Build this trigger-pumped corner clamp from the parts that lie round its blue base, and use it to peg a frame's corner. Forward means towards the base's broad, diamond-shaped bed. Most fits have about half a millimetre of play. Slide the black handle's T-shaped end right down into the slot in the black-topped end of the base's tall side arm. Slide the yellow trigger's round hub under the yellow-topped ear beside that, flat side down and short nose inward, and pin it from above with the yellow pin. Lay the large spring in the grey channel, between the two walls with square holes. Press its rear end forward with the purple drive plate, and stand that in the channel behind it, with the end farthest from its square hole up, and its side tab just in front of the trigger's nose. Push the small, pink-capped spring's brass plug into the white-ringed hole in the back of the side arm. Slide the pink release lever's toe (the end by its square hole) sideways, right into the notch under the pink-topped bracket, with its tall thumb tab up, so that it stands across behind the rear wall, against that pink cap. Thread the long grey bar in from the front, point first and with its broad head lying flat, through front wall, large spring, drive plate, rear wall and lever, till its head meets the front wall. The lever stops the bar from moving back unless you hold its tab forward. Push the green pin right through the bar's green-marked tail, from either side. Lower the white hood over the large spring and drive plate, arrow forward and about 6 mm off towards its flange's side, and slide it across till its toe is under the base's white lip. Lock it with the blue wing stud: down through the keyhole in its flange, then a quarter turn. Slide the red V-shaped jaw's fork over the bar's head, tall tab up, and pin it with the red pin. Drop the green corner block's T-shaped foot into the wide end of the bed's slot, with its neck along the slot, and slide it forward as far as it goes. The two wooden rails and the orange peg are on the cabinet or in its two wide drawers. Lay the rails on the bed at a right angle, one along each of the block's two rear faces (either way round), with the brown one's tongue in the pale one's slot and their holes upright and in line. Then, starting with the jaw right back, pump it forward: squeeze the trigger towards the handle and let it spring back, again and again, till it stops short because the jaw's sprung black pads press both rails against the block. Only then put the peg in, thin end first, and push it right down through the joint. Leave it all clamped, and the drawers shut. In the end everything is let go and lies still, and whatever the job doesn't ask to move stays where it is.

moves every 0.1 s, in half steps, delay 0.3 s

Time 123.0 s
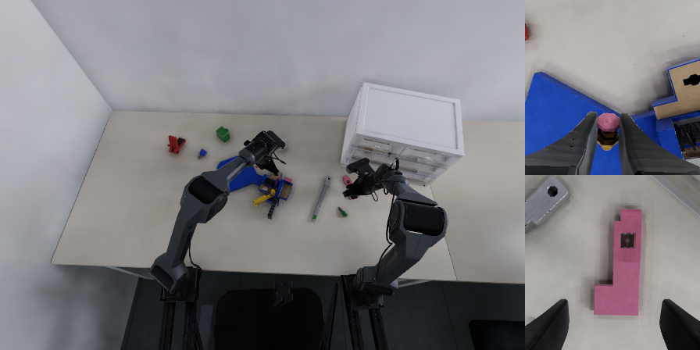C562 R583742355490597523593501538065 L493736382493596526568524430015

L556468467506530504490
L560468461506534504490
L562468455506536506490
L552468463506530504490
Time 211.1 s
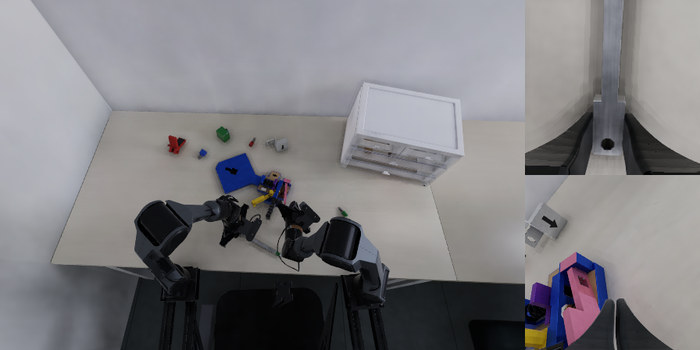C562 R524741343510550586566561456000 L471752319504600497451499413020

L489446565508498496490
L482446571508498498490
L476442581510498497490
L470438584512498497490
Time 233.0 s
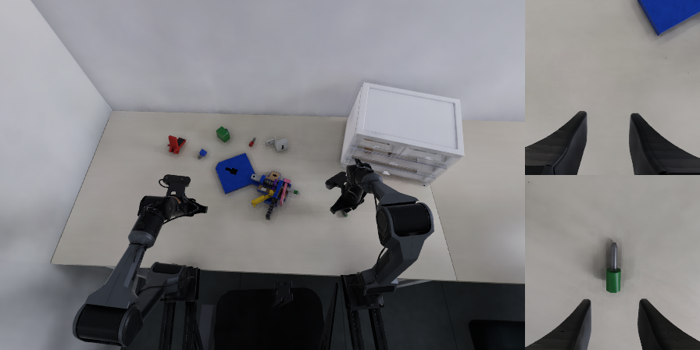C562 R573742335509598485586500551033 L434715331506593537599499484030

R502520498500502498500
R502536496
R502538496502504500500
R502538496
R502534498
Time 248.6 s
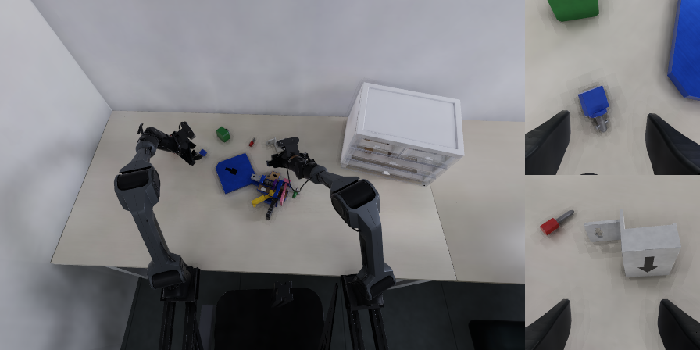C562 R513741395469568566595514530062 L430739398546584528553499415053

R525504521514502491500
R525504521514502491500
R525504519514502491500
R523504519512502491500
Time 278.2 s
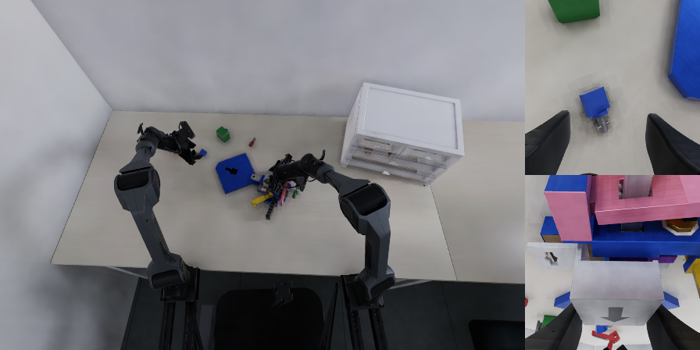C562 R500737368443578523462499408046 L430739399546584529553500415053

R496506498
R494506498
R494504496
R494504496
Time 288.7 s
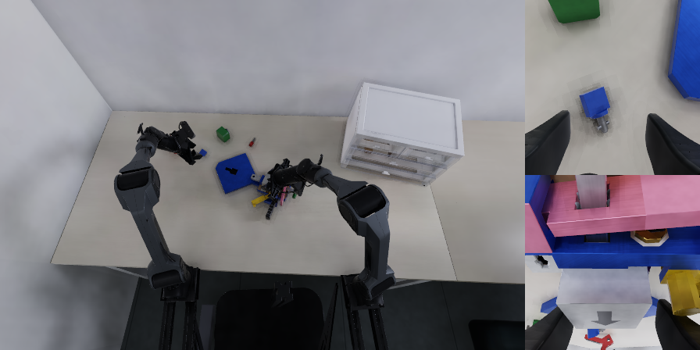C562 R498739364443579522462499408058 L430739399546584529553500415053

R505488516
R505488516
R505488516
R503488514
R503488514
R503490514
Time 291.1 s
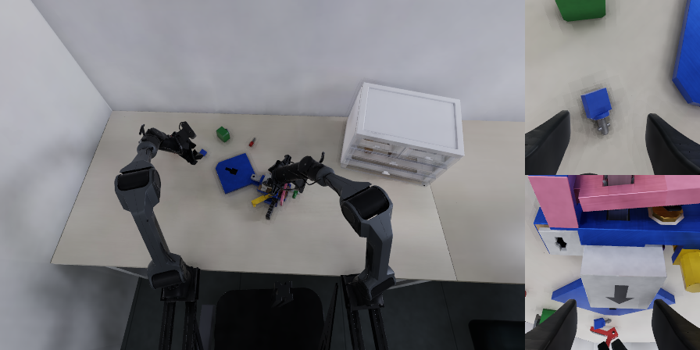C562 R500734367443578526461503408053 L430740400544584532559500419053

R526484497513468485495 L517530513500472498500
R522482505517464483495 L508534508500482498500
R522476509519462483495 L504540502498490498500
R525476511521462481500 L502548498496494498500
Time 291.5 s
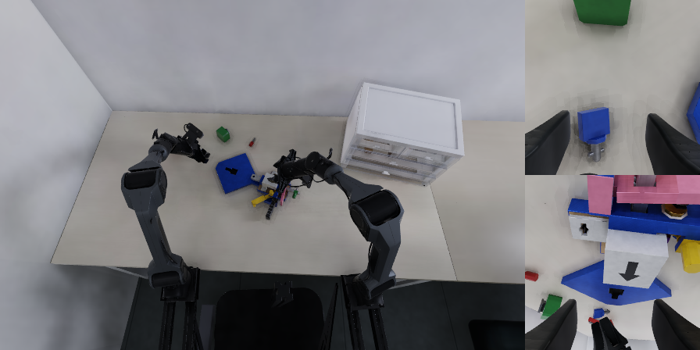C562 R505728367444578527467509406053 L435744402537584540573500432053

R529476511521462481500 L504540496
R531478510521462479500 L504528494
R535478510521462479500 L504518494
R537478510521462477500 L506512494
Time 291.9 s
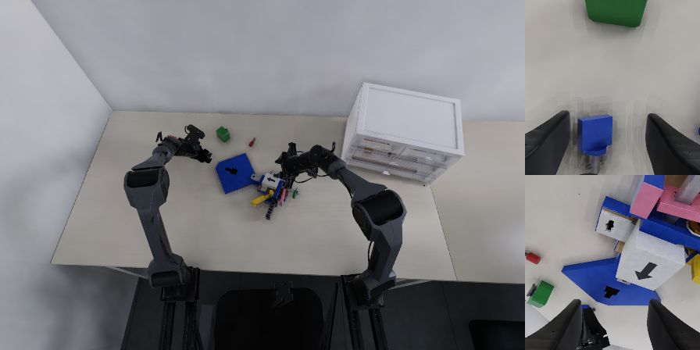C562 R508724370446580525490523403046 L435748404534583544579500439053

R541478510521464477494 L504510492498508500491
R543478510519464475494 L502508492496514502491
R545478512519464473495 L501504490496520502488
R547478512519464473500 L502502492496526500492
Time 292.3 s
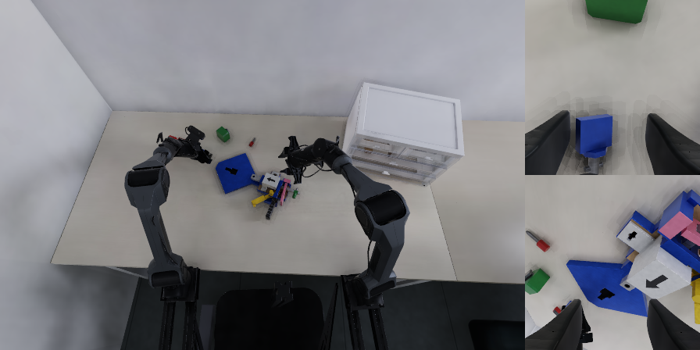C562 R513720372450583526512536407045 L435749404534583544579500439052

R549480510517466473500 L497504490498528502487
R545482510515470475500 L497506490498526502490
R538484508511476479500 L499508490498522502495
R532488504509480482495 L500510492496518500491
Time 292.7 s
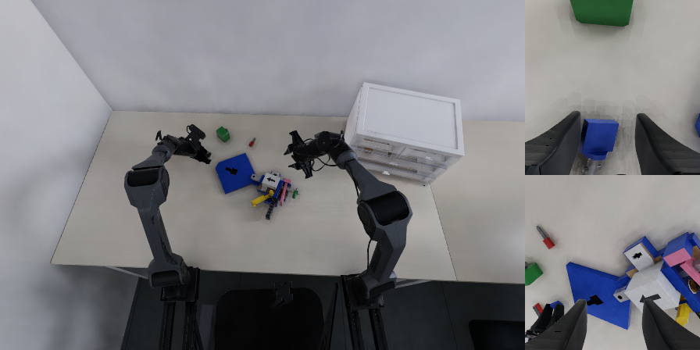C562 R520716375457586526535543416039 L436748404538583540573500431036

R528492503505484486495 L500512492496514500491
R526492501503486488500 L498512492496512502500
R524494501503488490500 L498512492496512502500
R522494501503490490500 L498512494496512502500
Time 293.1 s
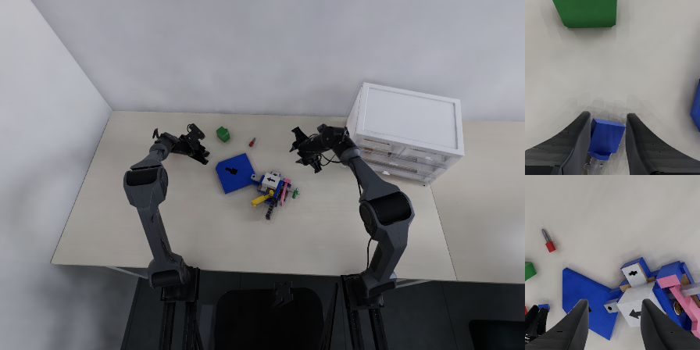C562 R525713377462588527549544425035 L436747404542583536565500424022

R522494501503490490500 L498512494496512500500
R518494499501490490500 L498512494498508500500
R514498497502494494500 L498512492498514500494
R510500497 L498510492498518502494
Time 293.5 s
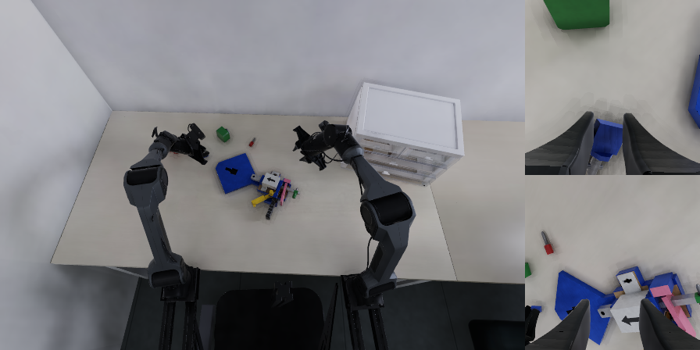C562 R528711378465589528555544429034 L436747404544583534561500421020

R508502498 L498510492496514500500
R508504496 L498512492496510500500
R508506496 L498512492496506500500
R506504496 L498512494
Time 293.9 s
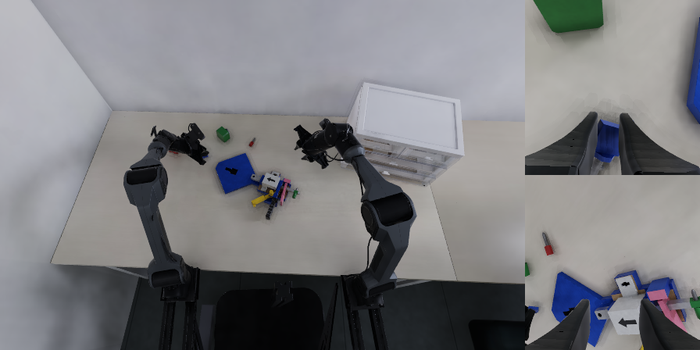C562 R529710378466590529558544432034 L436747404546583532556501417015

R504506496 L498512494
R504506496 L498512494
R502504496 L498510494
R502502498 L498506496
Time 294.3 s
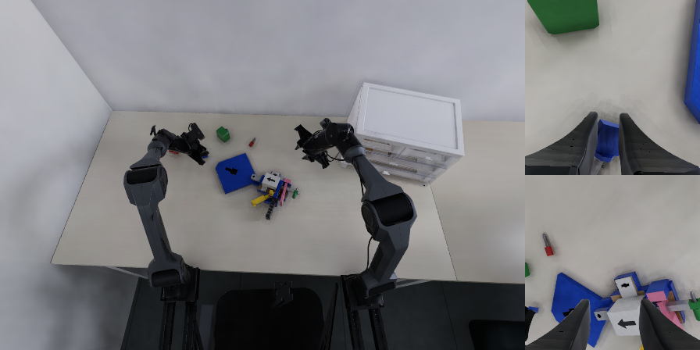C562 R529710378467590529559544432034 L436747403547583530553500415014

R500502498 L498504498
hold
hold
hold
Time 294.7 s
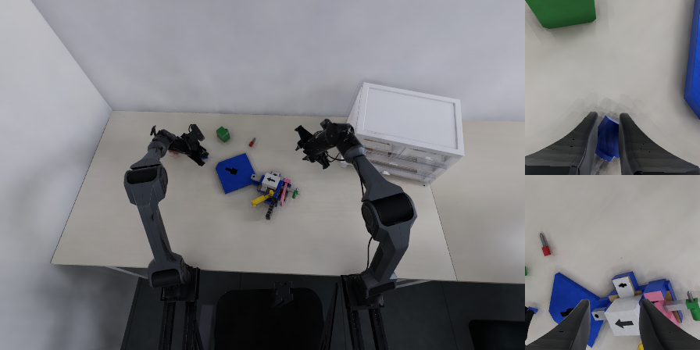C562 R530711378467590528559543432034 L436748403547584528553499415014

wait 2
L500498500500500500516
L500498500500498500516
L500480500500500502531
L500462498500500502524
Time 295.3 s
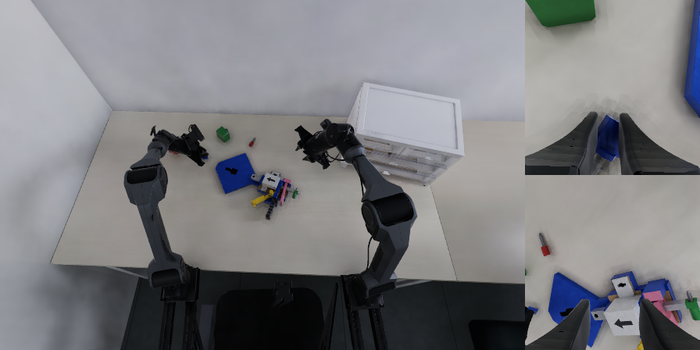C562 R530711378467590528559543432034 L436748403547584528553499415014

L500458498501508512514
L500458498503514520500
L500468498503522528500
L504476494502526534500
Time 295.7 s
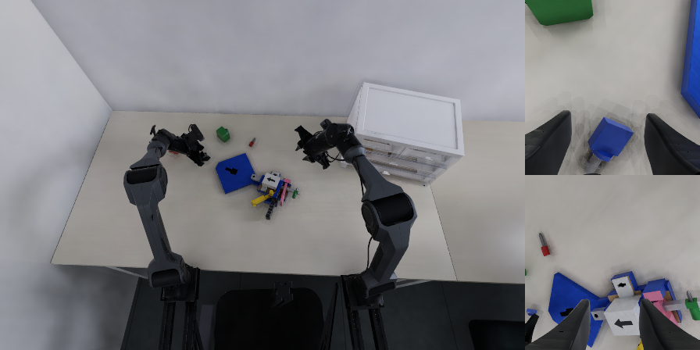C562 R530711378467590528559543432034 L436748402547584527552499414052

L506478494502528536500
L504478494502528538500
L502478496504528538500
L500478496504528538500
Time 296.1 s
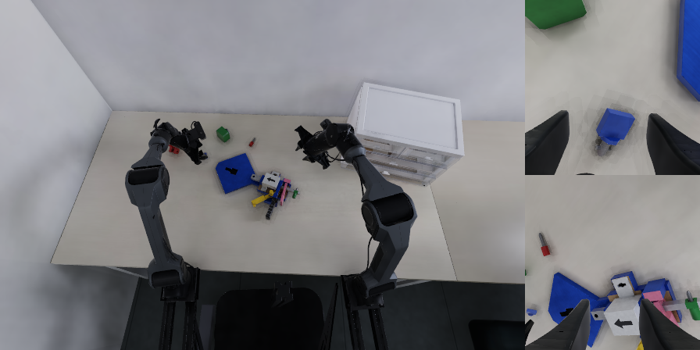C562 R530711378467590528559543432034 L434744401536591522539507408055

L502480498503518526500
L502484500503508512500
L504486502
L504486504
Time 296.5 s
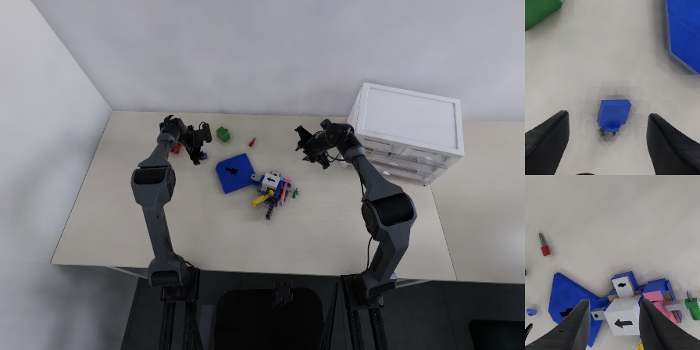C562 R530711378467590528559543432034 L433742400520596518521514403055

L506486504
L506486504
L504488504
L504492504
L504496502
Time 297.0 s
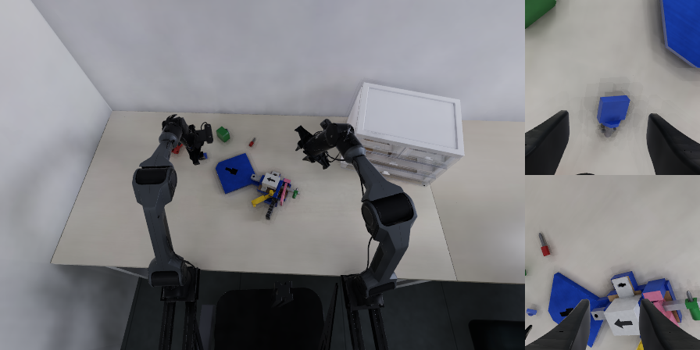C562 R530711378467590528559543432034 L433741400517597517518514403055

hold
hold
hold
hold
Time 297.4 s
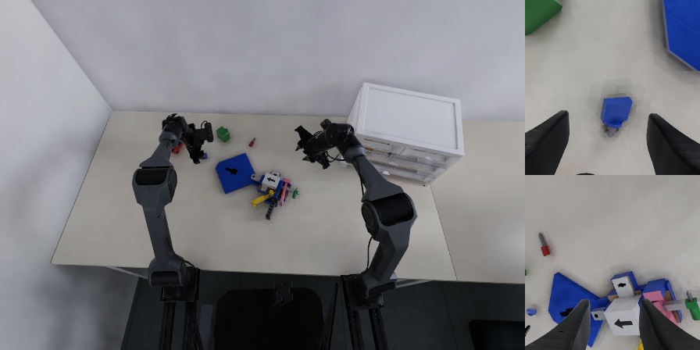C562 R530711378467590528559543432034 L434740401517597518519515403055

L498500500494456490500
L500500500485414481500
L500502498479382473495
L500504498477372471495
L500502498477368471494
L500502498477368471500
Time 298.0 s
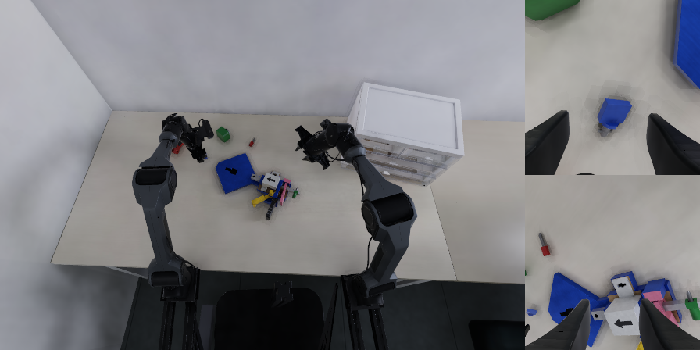C562 R530711378467590528559543432034 L434740401517597519545509411054

L500504498476368469495
L500502498476368469500
L500502498476368469495
L500502498476368469500
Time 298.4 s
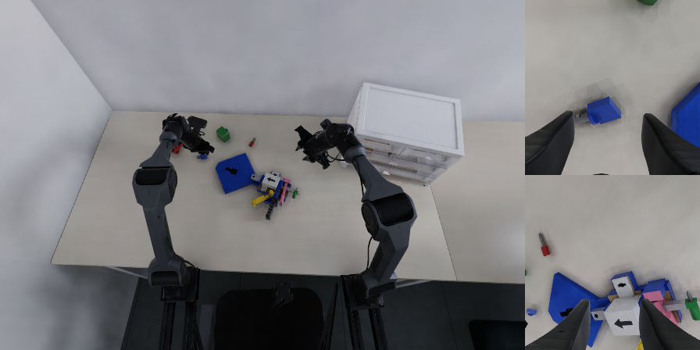C562 R530711378467590528559543432034 L434740400517597519590493457048

L500502498476368469495
L500502498476368469500
L500502498476368469495
L500502500478368469500
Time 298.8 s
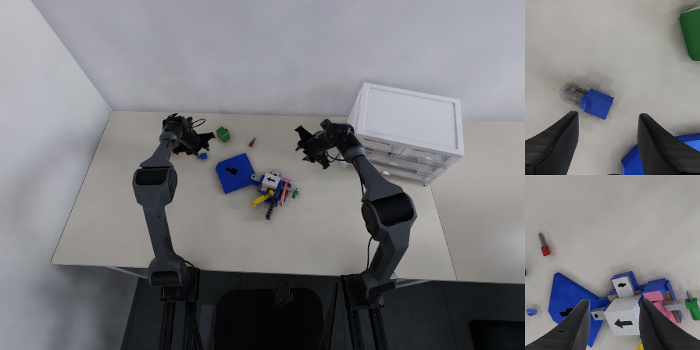C562 R530711378467590528559543432034 L435740400517597519588477541041

L500502500478368469495
L500502500476368469500
L500504500485412479500
L500504498491454488500
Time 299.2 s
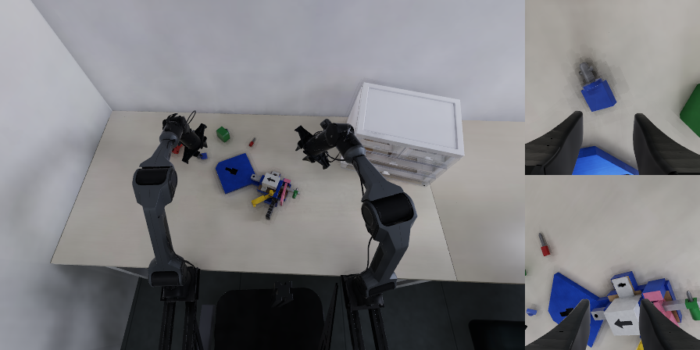C562 R530711378467590528559543432034 L435740400517597519532477592034

L500504500498486496500
hold
hold
hold
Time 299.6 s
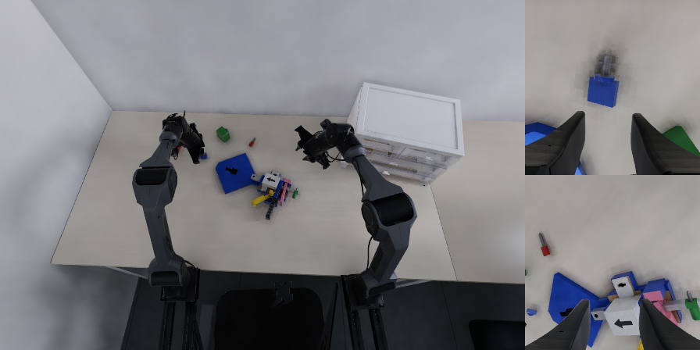C562 R530711378467590528559543432034 L435739401516597519485484597032

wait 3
L486516499500506508500
L474530497501510516500
L464540498501514522500
L462544498499516524500
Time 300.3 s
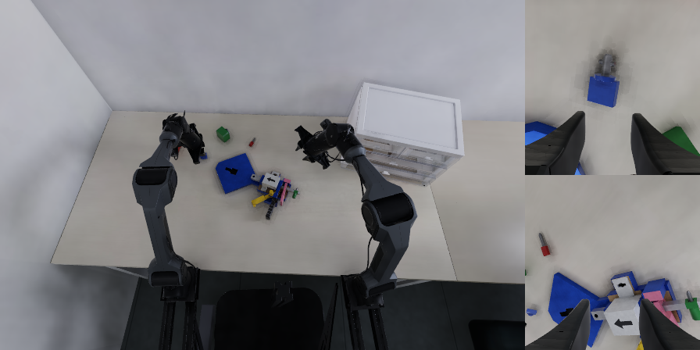C562 R530711378467590528559543432034 L435740401516597519483484597032

L470538498499514520500
L480536499499512514500
L488534501499510510500
L494530500498508506500
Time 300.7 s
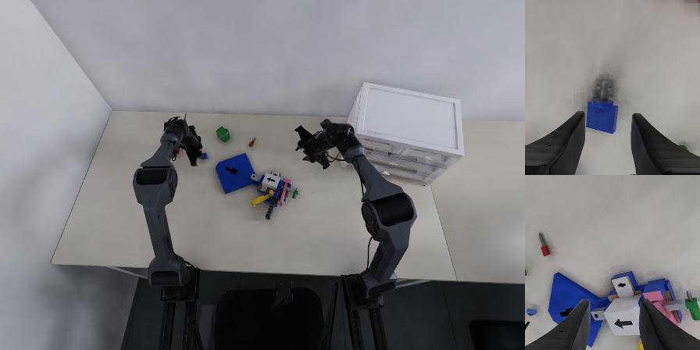C562 R530711378467590528559543432034 L431744401509598519489482598032

L498528500498506506500
L498526500498506504500
L500528500498504504500
L500524500
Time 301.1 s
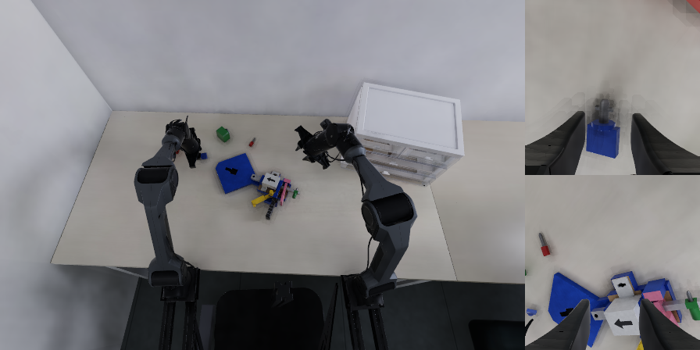C562 R530711378467590528559543432034 L429748401506598520493481598032

L502520498498504502492
L502518498496504502492
L504514498498504504495
L506512498
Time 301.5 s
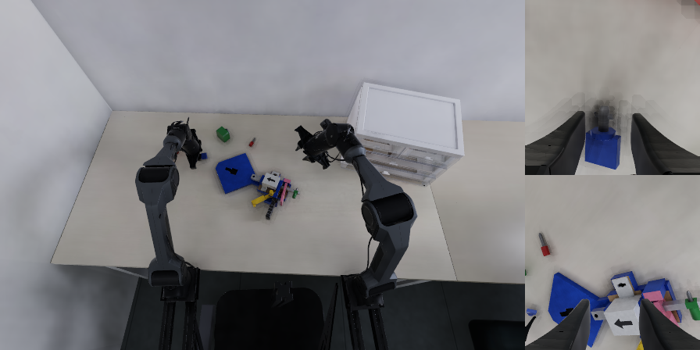C562 R530711378467590528559543432034 L429750401506598520493481598032

L506508500
L502510498
L500508498
L498508498
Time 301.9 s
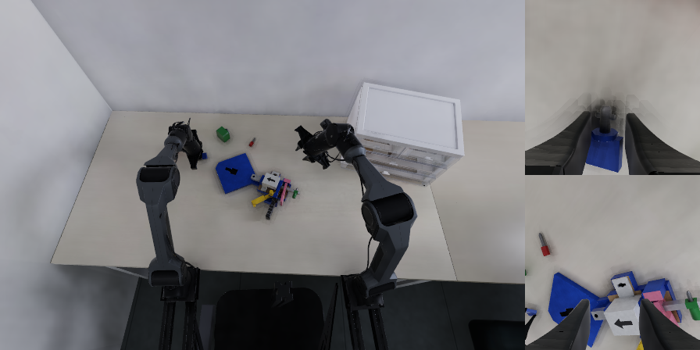C562 R530711378467590528559543432034 L430751401505598519494481598024

L498510498
L500508498
L500506498
hold
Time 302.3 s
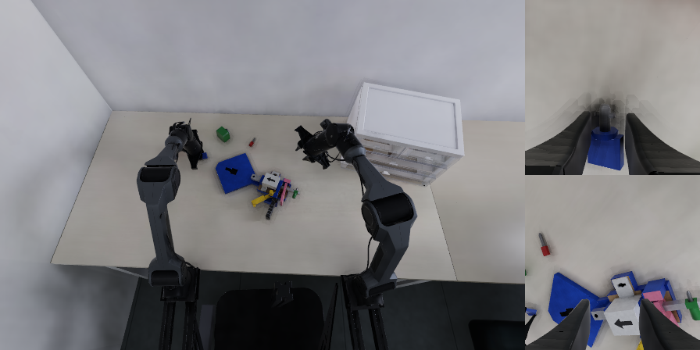C562 R530711378467590528559543432034 L430751401505598519495481598023

hold
hold
hold
L498502500
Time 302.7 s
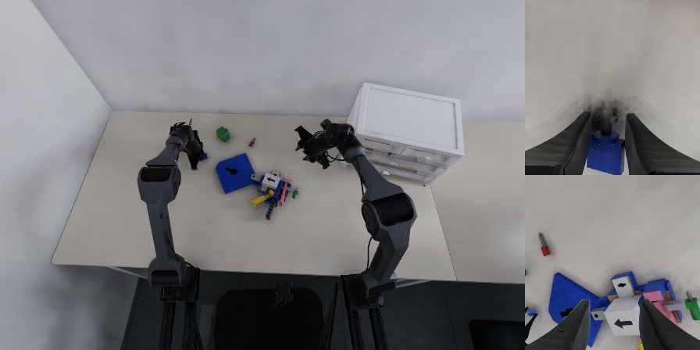C562 R530711378467590528559543432034 L430752401504598519495481598023

L498502500498500500485
L498502500498500500485
L498502498498500500491
L498500498500500500494
L498500498500500500494
L498500500498500500494
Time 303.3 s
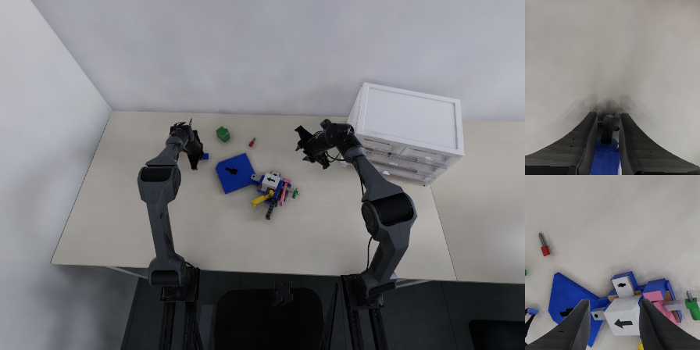C562 R530711378467590528559543432034 L430752401504598519495481598015

hold
hold
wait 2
L500486500500500500490
L500472500
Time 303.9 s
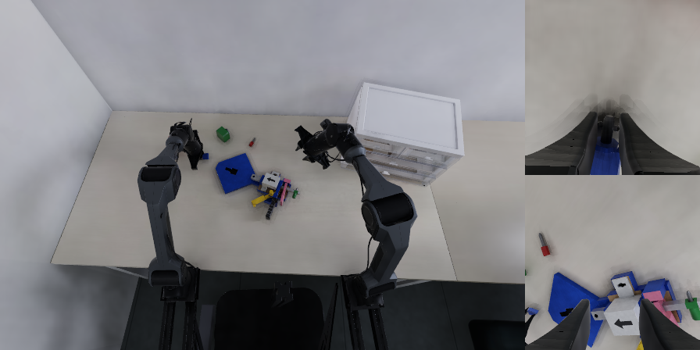C562 R530711378467590528559543432034 L430752401504598519495482598015

L500460500
L500448504
L500452506
L500462508506498500490
L500474506
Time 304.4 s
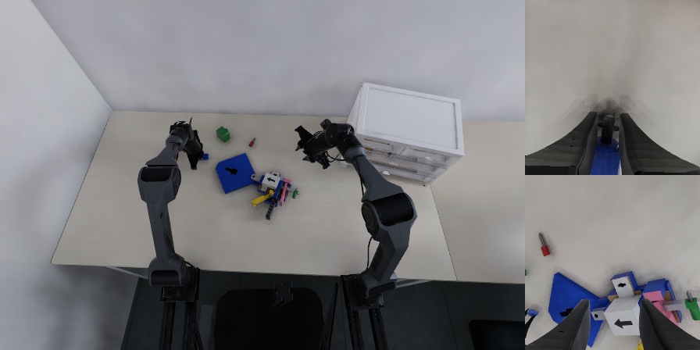C562 R530711378467590528559543432034 L430751400504599516496484599015

L500478504
L500478504
L500480504
L500484504
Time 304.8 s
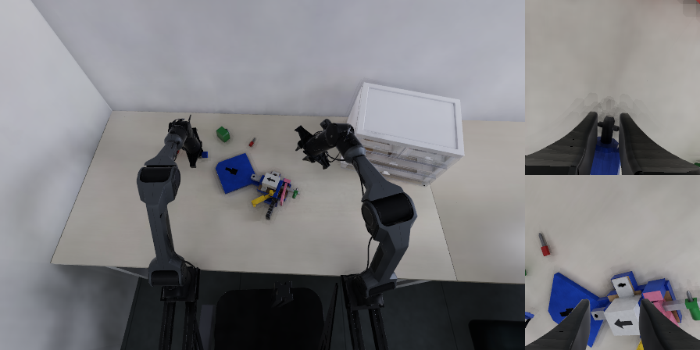C562 R530711378467590528559543432034 L430748401504598517496483599015

L500492502
hold
hold
hold
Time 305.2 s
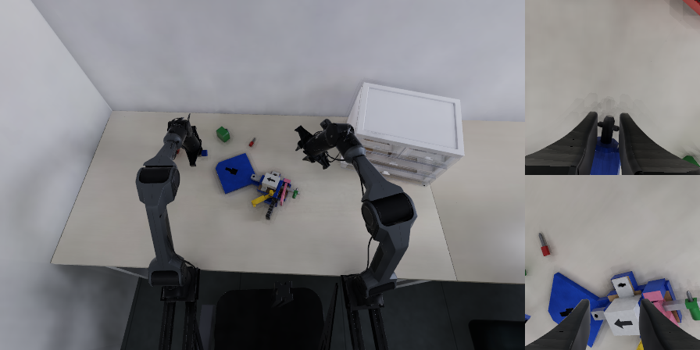C562 R530711378467590528559543432034 L430745401504598519495482598015

R500504504506492494500 L524484491502508502490
R503508510511484489500 L549470481504516504490
R503510514517478487500 L567462475504522506490
R501512516519476485500 L576462468504526508490
R499512516521474483500 L574462464504526508490
R499510516521474483500 L570464462504526508490
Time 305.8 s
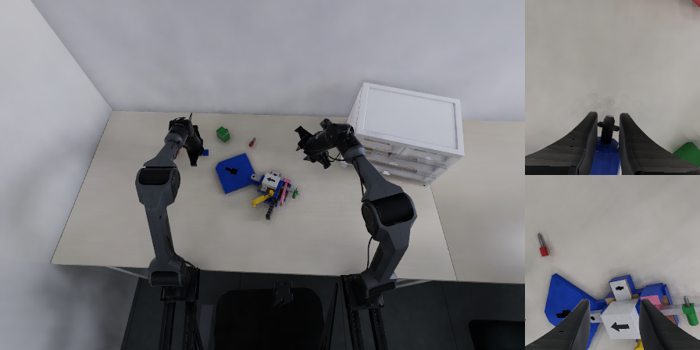C562 R531711378468590529563543435034 L433742400504598520499480598015

R501510516521474483500 L568464460506526508490
R501510516519474483500 L568464459506526508490
R499508516519476483500 L566466459508526508490
R497506516521474483500 L564466457508528506490
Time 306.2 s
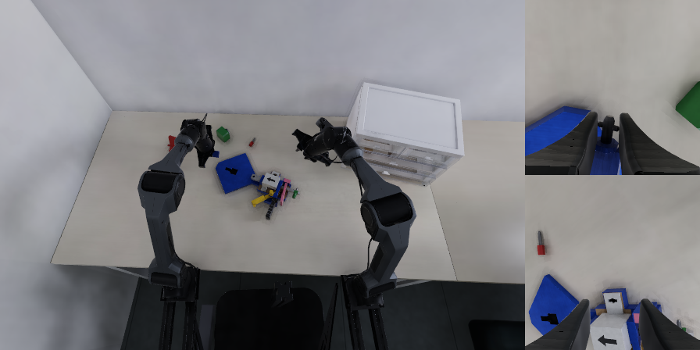C562 R531713380471590534574543449034 L445734394503598522514478597015

R497508514521474483500 L564466453508528506490
R497508514519474483500 L562466453508528506490
R497504514519474483500 L559468449510528505490
R497502514521474483500 L557468445510530505490
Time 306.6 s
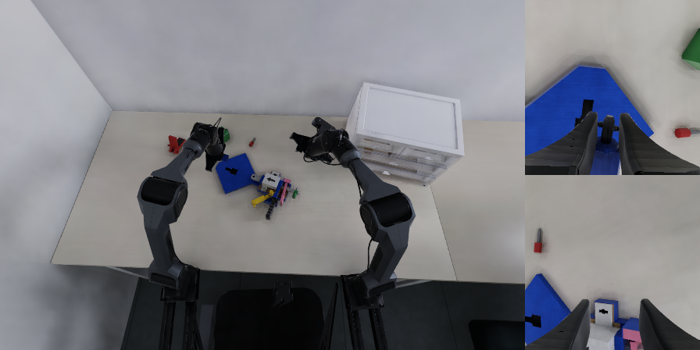C562 R531715382474588539584541464034 L456728386502597525528475593015

R497504514521474483500 L555470443510530505490
R495502514521474483500 L553470441510530507490
R495500514521474483500 L551470439512530507490
R493498514519474483500 L549472437512530505490
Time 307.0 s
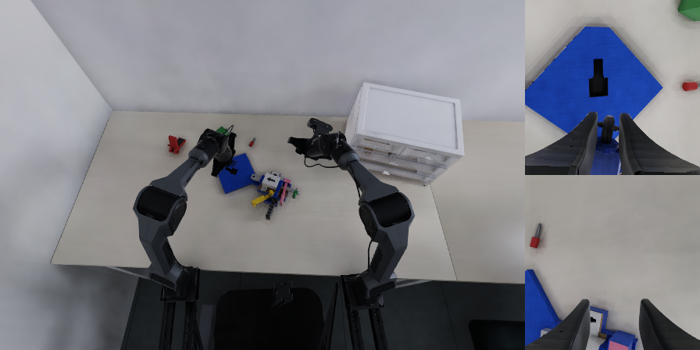C562 R531717384476587544591536479034 L465721377504596529542472586015

R493498514523470479500 L534484460508520504490
R491498514525466477500 L517494483504512500490
R489500515527464475500 L508502498
R489498515529464475500 L504504500
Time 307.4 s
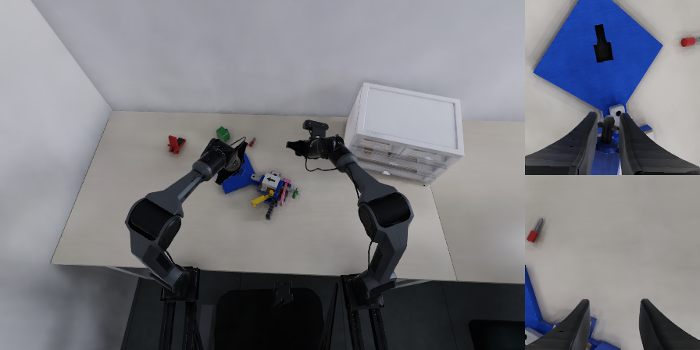C562 R531718385477585548596528496034 L473716367505594534557469576015

R487496513529462475500 L504504500
R487494513529462473500 L504504500
R483492513529462473500 L504504500
R483492511529462475500
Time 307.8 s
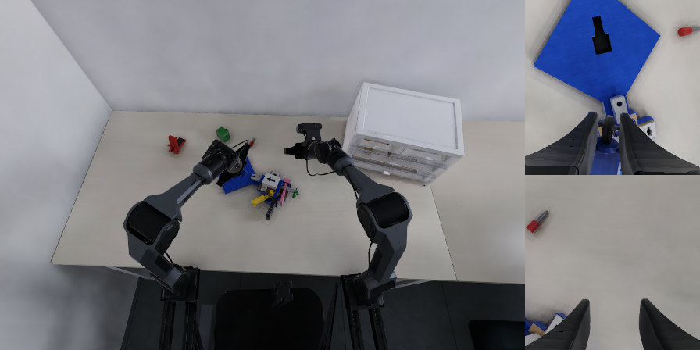C562 R530719387478581554597515517034 L474715365506594535559469575015

R481492511529462475500
R480492509529462475500
R478490507529464475500
R476490505529464473500
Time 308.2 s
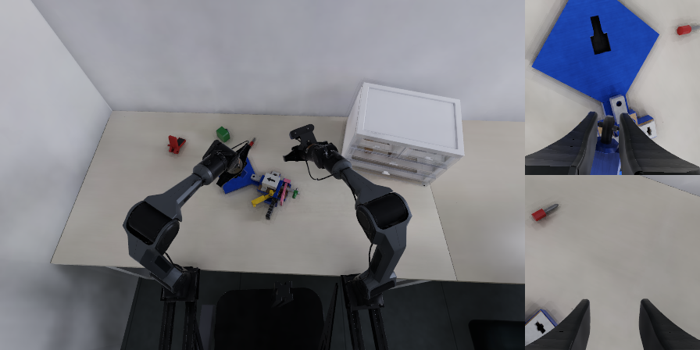C562 R528720388477577560592497538034 L474715365507593535560468574015

R476488505529464473500
R474488503529462475500
R474488501529462475500
R472488501529462475500
